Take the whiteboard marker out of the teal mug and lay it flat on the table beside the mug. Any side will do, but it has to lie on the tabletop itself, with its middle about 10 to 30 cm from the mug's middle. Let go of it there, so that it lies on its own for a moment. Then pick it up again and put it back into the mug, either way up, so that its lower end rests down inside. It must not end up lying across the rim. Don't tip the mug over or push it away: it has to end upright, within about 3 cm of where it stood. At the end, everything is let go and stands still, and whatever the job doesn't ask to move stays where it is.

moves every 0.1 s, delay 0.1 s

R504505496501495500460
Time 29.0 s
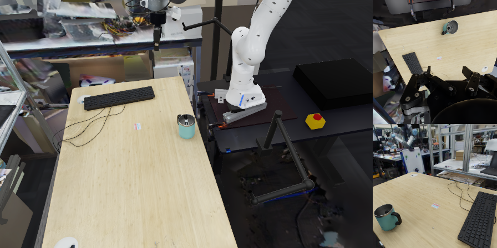C545 R464652529492598483502483401088e589569538

R507510492503490499460
R513517486504483499460
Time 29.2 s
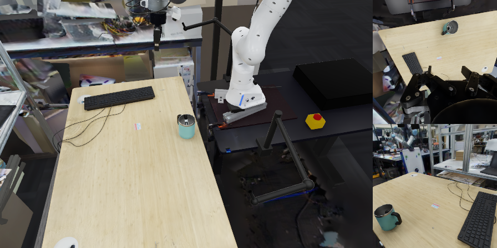C545 R465653529493598483504484401076e589569539

R517522483506478499460
R519525481507475499465
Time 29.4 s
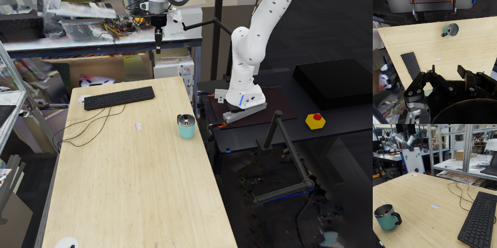C545 R467656526495599485513485402057e589569539

R519526481508473500474
R519526481508472500483
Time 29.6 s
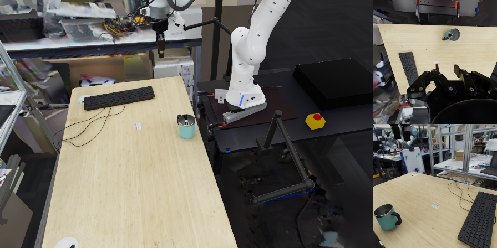C545 R470659523499599488525488404039e589569539

R518526481507472501492
R518526482507472501500
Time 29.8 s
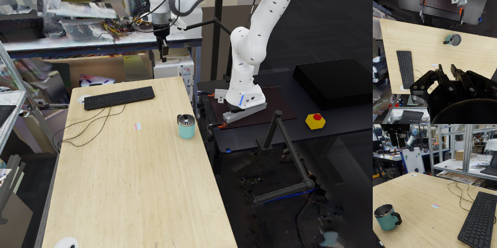C545 R473663519502600491538491408031e589569539

R517526482507472501500
R517527482507472501500
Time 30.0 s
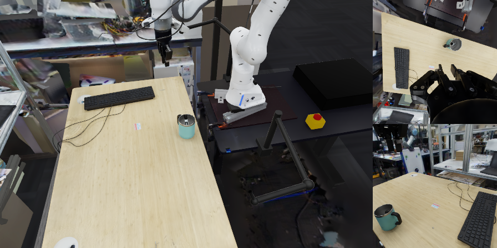C545 R475666517503600494547493412031e588569539

R517528482506472501500
R516529482506472501500
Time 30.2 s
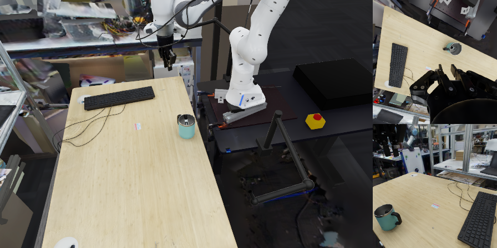C545 R479671513505600499561496421031e588569539

R516531482506472501500
R515532482507472501500
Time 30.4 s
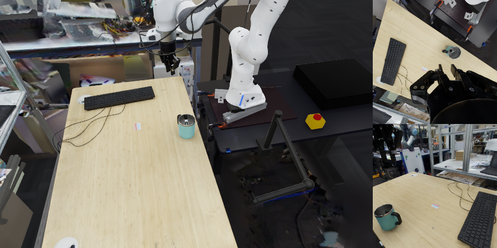C545 R481674511505600501569497427031e588568540

R515533481507472501500
R515534481507472501500
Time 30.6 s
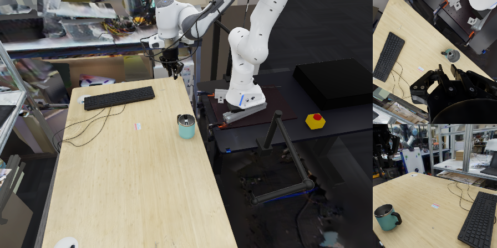C545 R484679508505600505578499437031e587568539

R515535481506472501500
R515536481506472500500
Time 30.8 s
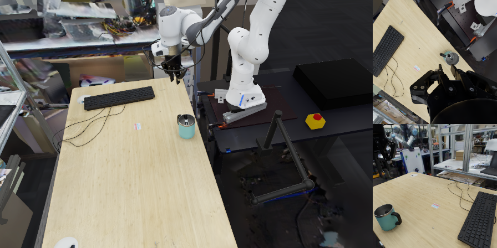C545 R486684505505599509585501448031e585568539

R514537481506472500500
R514539481506472500500
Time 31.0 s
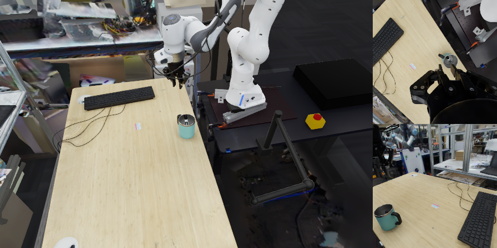C545 R490691502504599514593502463031e583568537

R514540481506472500500
R514542481506472500500
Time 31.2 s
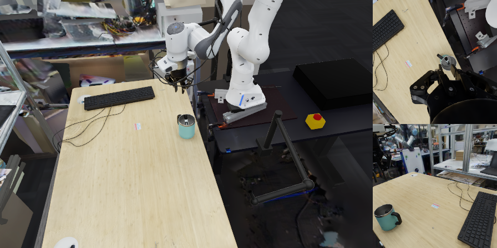C545 R492696499502598518597502476031e580567536

R514543481506472499500
R509532486504479500500
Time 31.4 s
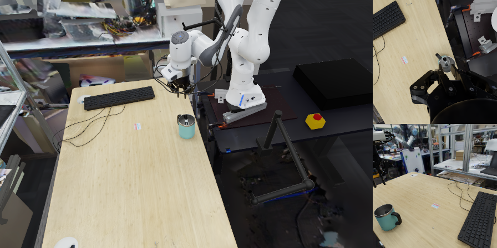C545 R495702496500598522599503489031e576567533

R508532486503481499500
R506530487503481500500
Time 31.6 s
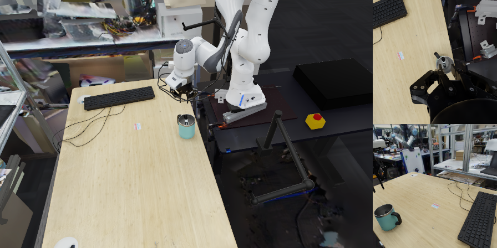C545 R497706495499597523600502496031e574567531

R506529487503482500500
R507528487502484500500
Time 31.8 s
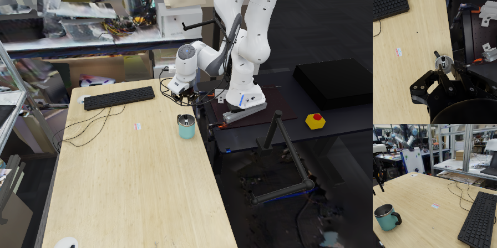C545 R498711493497597526600502507031e570567528

R506524488502486499500
R504520490501489500500
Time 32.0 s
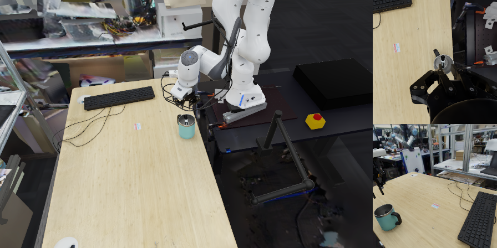C545 R499714492496596527599501512031e567567527

R503516492501491500500
R501513492500493501500
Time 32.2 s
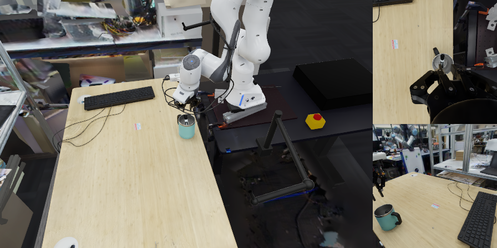C545 R500718491495596528598500519031e564568524

R501511492500494501500
R501510492500495501500
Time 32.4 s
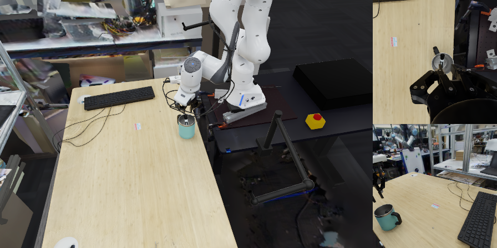C545 R501720490495596528598499522031e563568523

R501509492500495501500
R500509492500496501500
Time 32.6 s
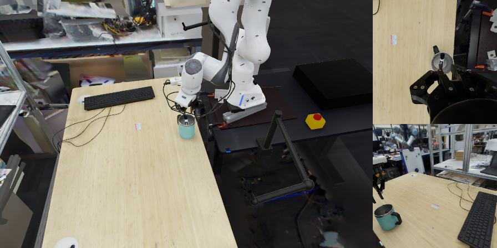C545 R501721490494596529597498525031e561568523

R499506493500497502500
R498504493
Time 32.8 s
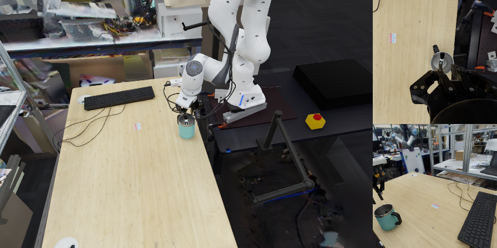C545 R502722490494595529596498526031e561569522

R497502494
R497500494
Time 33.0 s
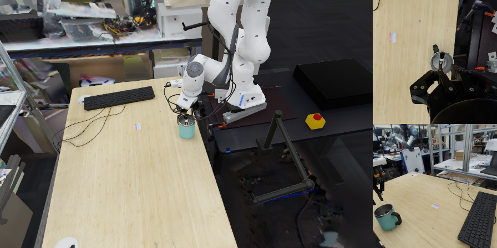C545 R502723490494595529596498527031e560569522

R497500494
R497500494
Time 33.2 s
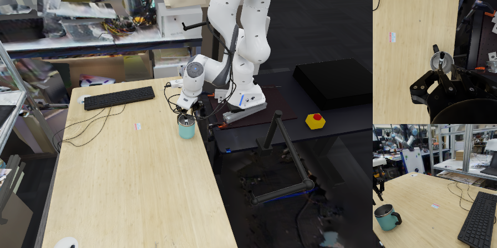C545 R502723489493595529596499527031e560569521

R497500495
R498500496
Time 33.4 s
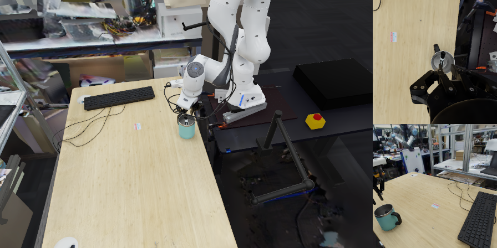C545 R501722489492595529596500527031e560569521

R499500498
hold
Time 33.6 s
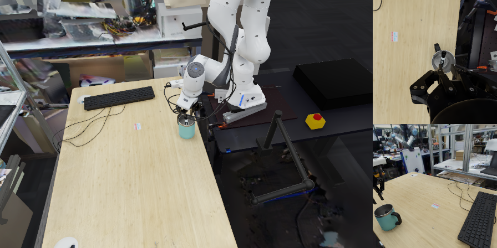C545 R501722488492596528596500527031e560569521

hold
hold
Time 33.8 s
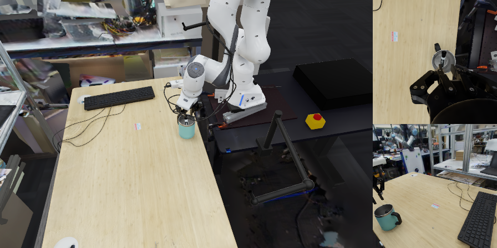C545 R501722488492596528596500527031e560569521

R499509506
R497517512499500499500
R496528516
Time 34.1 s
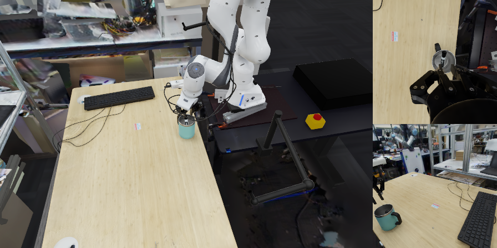C545 R501724488491595528596501528031e558569521

R496533520
R498532519
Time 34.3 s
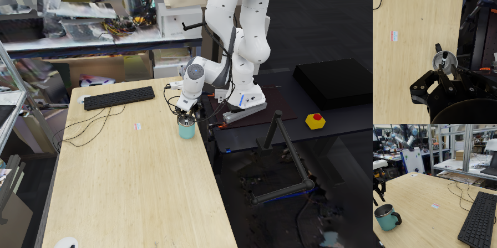C545 R500726490491596528596501528031e556570520

R499529514
R499524509
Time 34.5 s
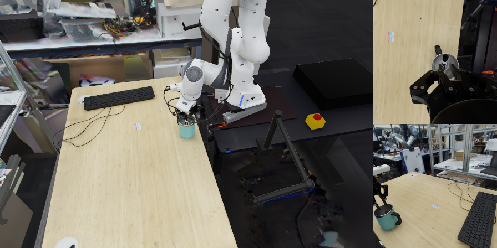C545 R500732493492596528596500528031e550572518

R497519506
R496515505
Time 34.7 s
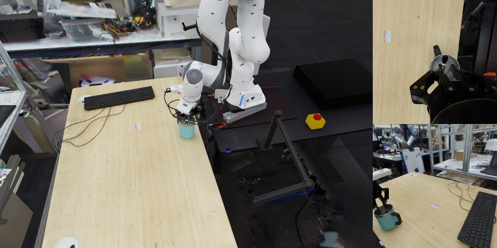C545 R500735493492596528596500528031e546573517

R495512505
R495511505
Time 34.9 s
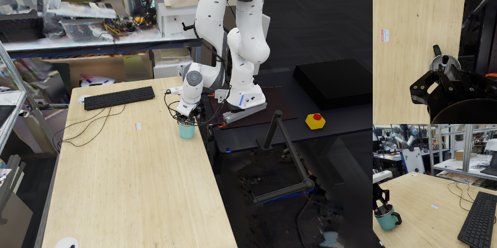C545 R500737494492596528596500528031e544574516

R496510505
R496510505
